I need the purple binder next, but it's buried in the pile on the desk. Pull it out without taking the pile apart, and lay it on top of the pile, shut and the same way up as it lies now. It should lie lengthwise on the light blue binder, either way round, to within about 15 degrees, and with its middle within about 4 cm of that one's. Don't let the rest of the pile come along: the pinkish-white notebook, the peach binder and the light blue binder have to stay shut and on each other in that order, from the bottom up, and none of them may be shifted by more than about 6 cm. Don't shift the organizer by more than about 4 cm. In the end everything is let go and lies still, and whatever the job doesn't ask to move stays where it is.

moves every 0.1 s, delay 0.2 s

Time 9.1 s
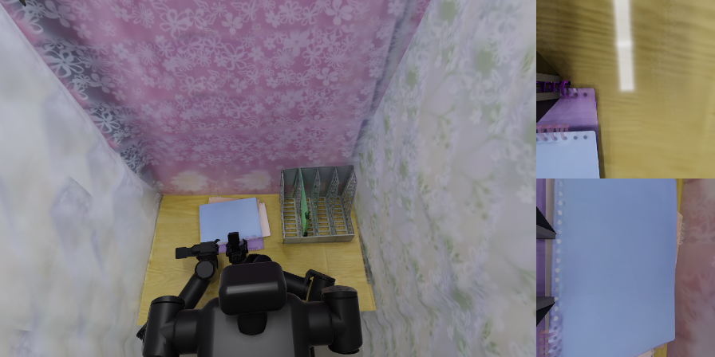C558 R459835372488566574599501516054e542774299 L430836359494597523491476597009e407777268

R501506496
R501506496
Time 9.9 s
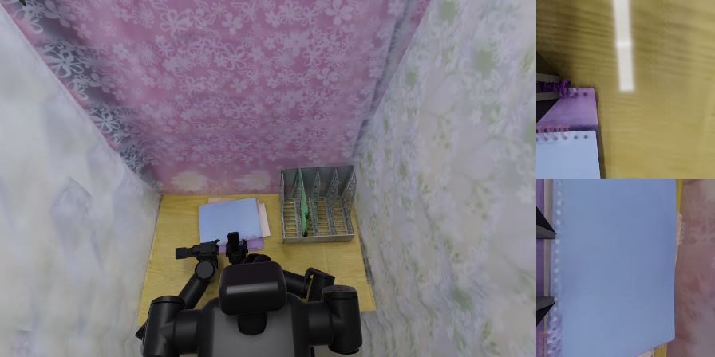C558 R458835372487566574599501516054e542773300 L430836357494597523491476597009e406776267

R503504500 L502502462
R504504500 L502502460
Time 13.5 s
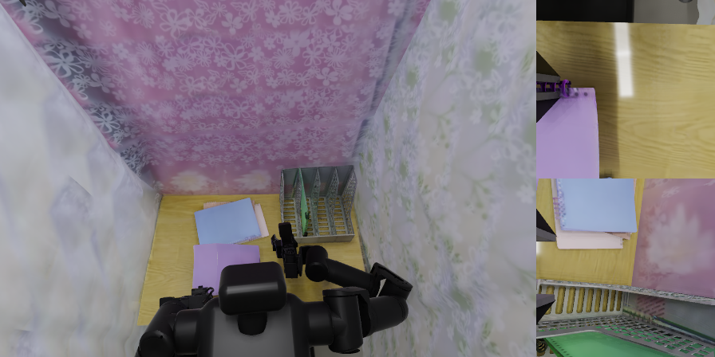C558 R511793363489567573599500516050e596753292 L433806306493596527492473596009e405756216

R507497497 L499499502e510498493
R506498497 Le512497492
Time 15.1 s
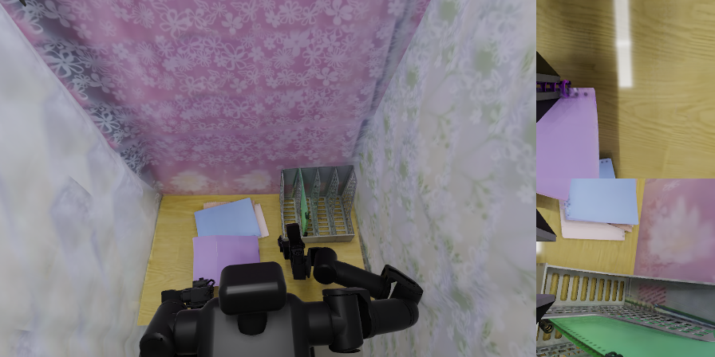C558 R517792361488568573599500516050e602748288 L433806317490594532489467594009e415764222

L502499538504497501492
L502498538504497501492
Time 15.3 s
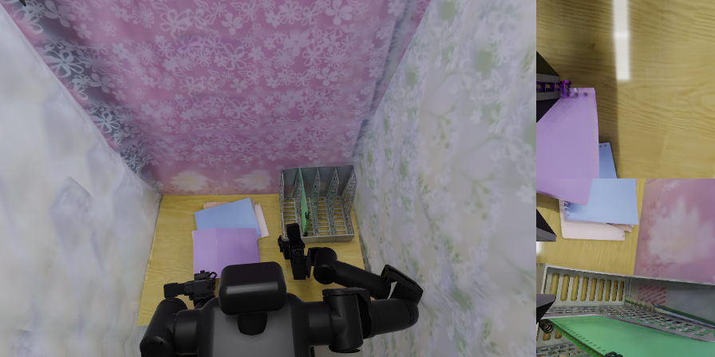C558 R517792361488568573599500516050e602748288 L433806325489593535487464592009e419769227

L502499537504497500492
L501499537503496500492e524514530
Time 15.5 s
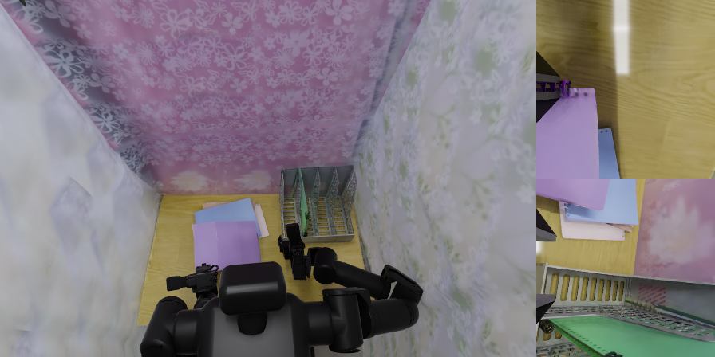C558 R517792361488568573599500516050e602748288 L434805333488592537486461591009e423773233

L501499538503496500492
L501499538503496500492
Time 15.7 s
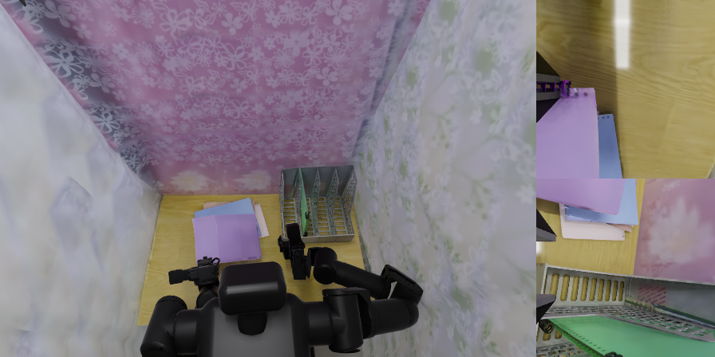C558 R517792361488568573599500516050e602748288 L434805338487591539484460590009e427775237

L501499538502497500492
L502499538502497500492
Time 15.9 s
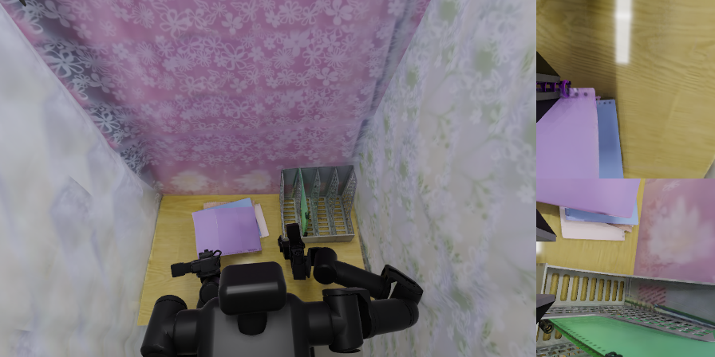C558 R517792361488568573599500516050e602748288 L434806347486590540481457589009e432778245

L499513528499496499492
L497526520497496498492
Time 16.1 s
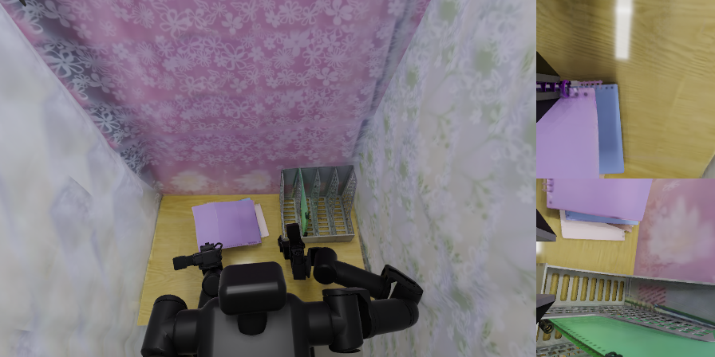C558 R517792361488567573599500516050e602748288 L434806355485590541479456588009e434779252

L497528514496497498492e489503521
L494528509494498498492e483502519
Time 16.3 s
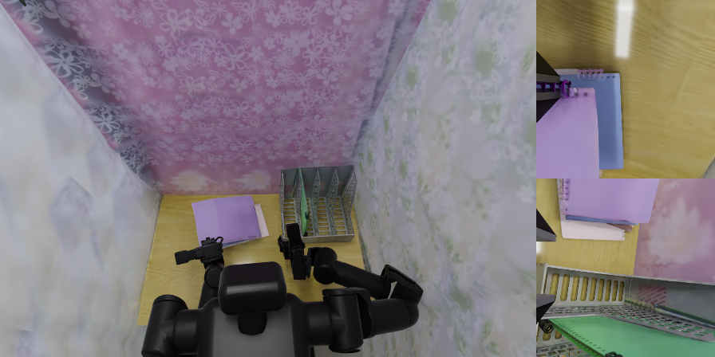C558 R517792361488567573599500516050e602748288 L434811359485591539476459588009e434780257

L493527506493500499492
L493525504494500499492
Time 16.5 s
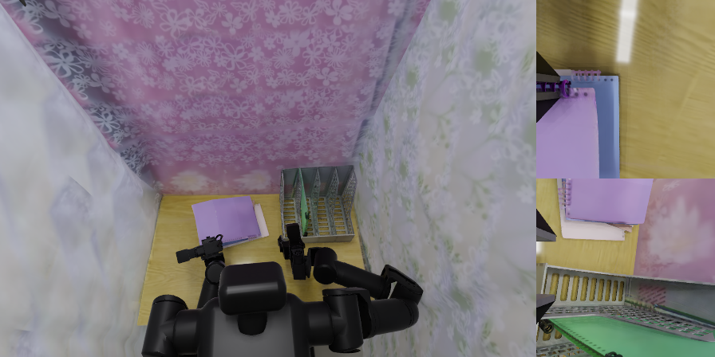C558 R517792361488567573599500516050e602748288 L433816361486593535474462589009e432781261

L493520503495500499492
L495513502497500500492e479499512
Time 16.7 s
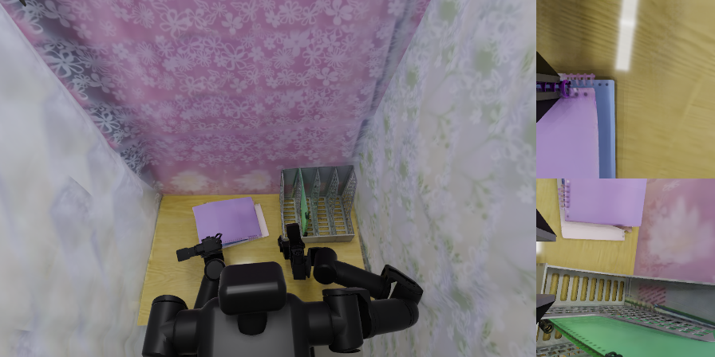C558 R517792361488567573599500516050e602748288 L432822361487594531473467591009e430781263

L497510502497500500492e475499512
L498509502
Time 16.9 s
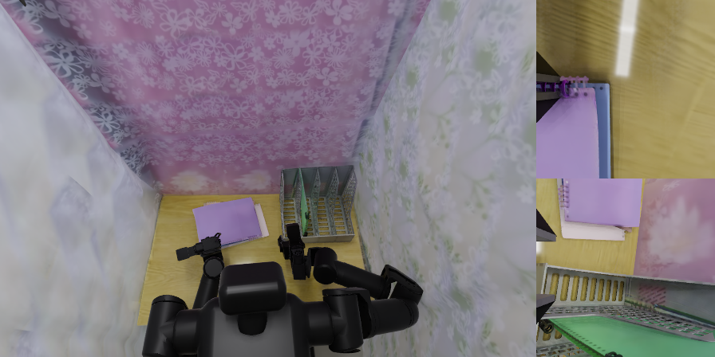C558 R517792361488567573599500516050e602748288 L431825361488595528472469591009e427781265

L500509501498501500492
L499509500e486498508
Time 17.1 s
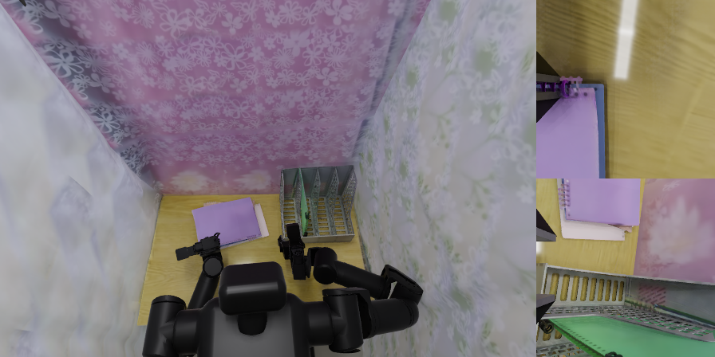C558 R517792361488567573599500516050e602748288 L430827362488596527473471592009e424781267

L499507501498500499492e482497510
L499505502
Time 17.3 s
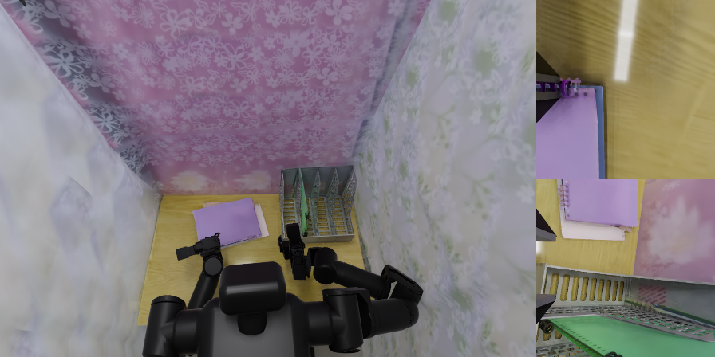C558 R517792361488567573599500516050e602748288 L430829361489596526472472592009e421780268

L500505501
L500506500498501500492
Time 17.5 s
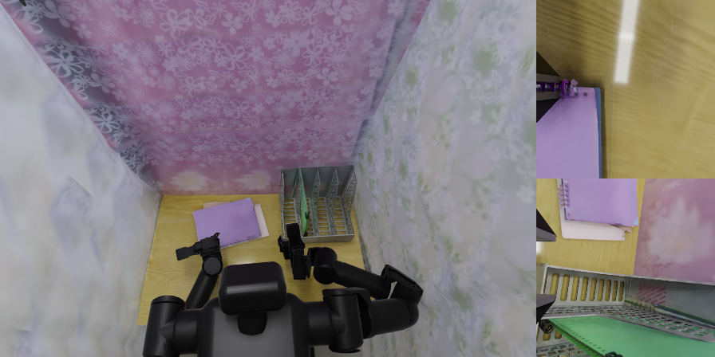C558 R517792361488567573599500516050e602748288 L430830362489596525473473592009e419780269

L500506500e487497509
L500503500e487497508
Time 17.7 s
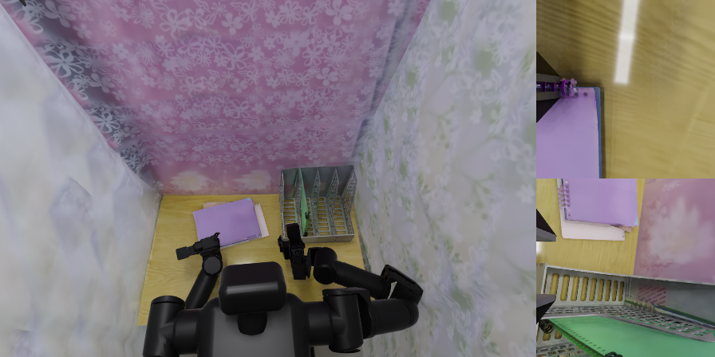C558 R517792361488567573599500516050e602748288 L430831362489596524473474593009e418780270

hold
hold
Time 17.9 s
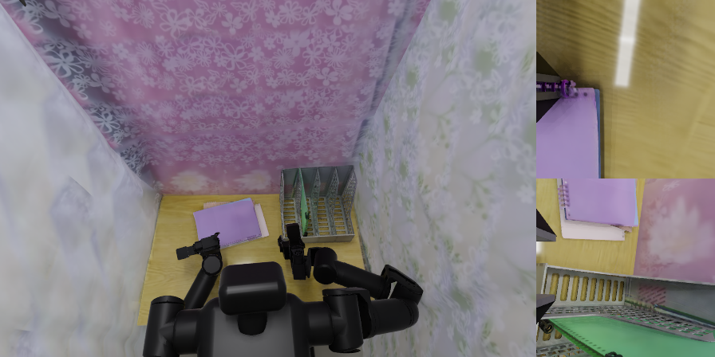C558 R517792361488567573599500516050e602748288 L430831362489597523473475593009e417779271

hold
L501501500500500500522
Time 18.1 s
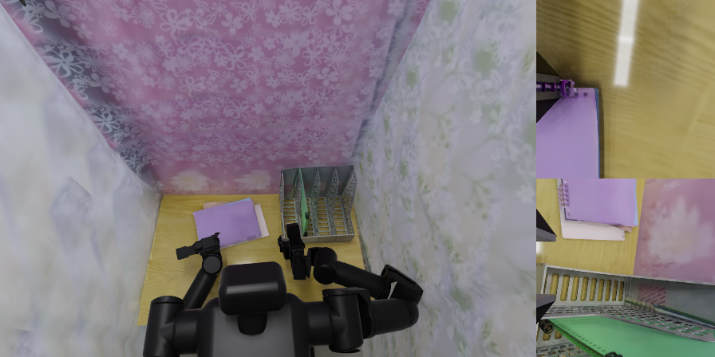C558 R517792361488567573599500516050e602748288 L430831362489597523473475593009e416779271

L501501500500500500522
L500500500500500500517
hold
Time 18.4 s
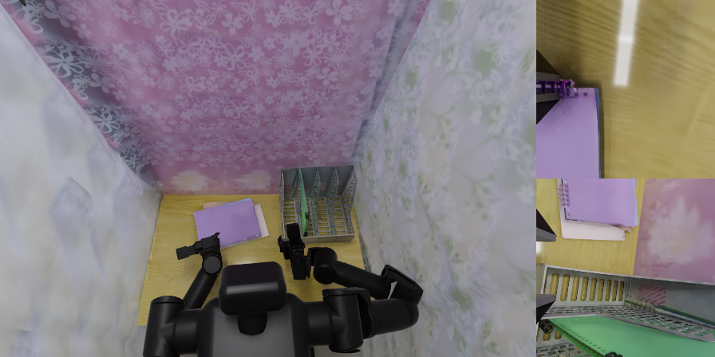C558 R517792361488567573599500516050e602748288 L430831362489597523473474593025e416779271

hold
hold
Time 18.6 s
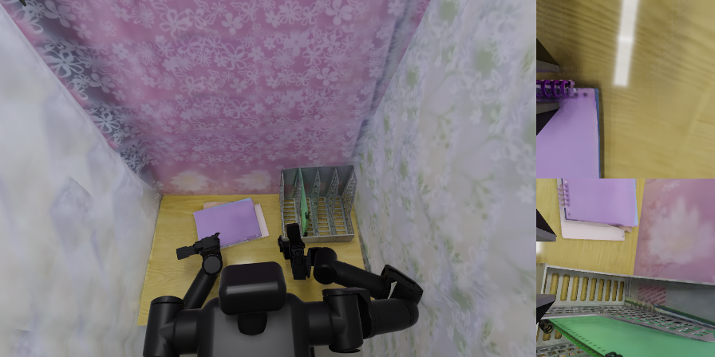C558 R517792361488567573599500516050e602748288 L430831362489597523473474593029e416779271

hold
L501490499502500501500
L501480497504500501500
L504466489508500502500
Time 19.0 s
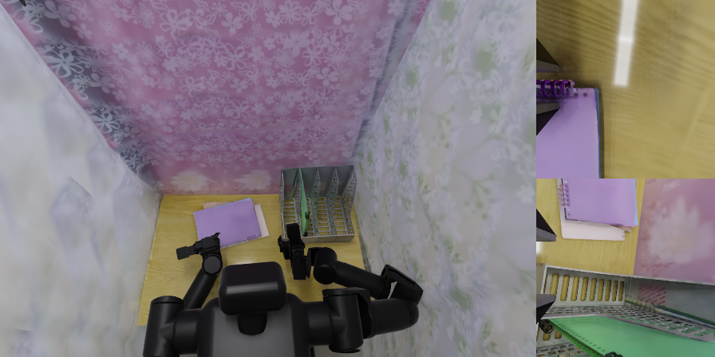C558 R517792361488567573599500516050e602748288 L430831362489596524473474593029e416779271

L504456482511500503500
L507453475513501503500
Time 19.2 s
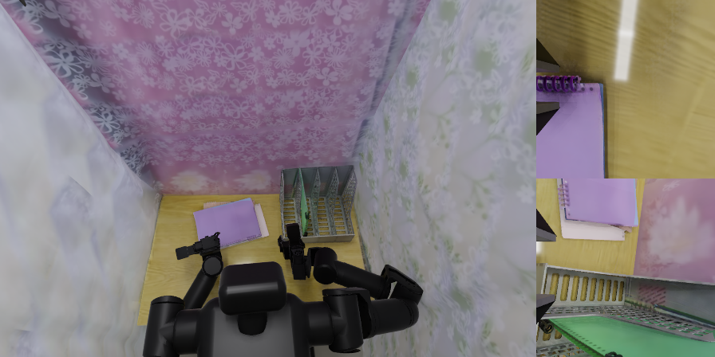C558 R517792361488567573599500516050e602748288 L429823361486594530473467591029e416779268

L504455469513499502500
L501464472510500502500
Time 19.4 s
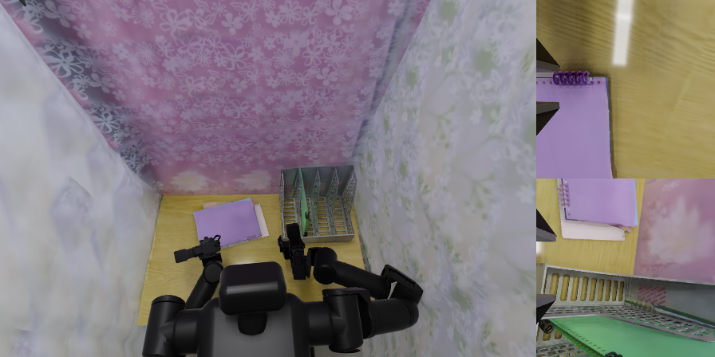C558 R517792361488567573599500516050e602748288 L431815358484591537475460588029e417779262

L501473477507501501500
L500487487e503497483
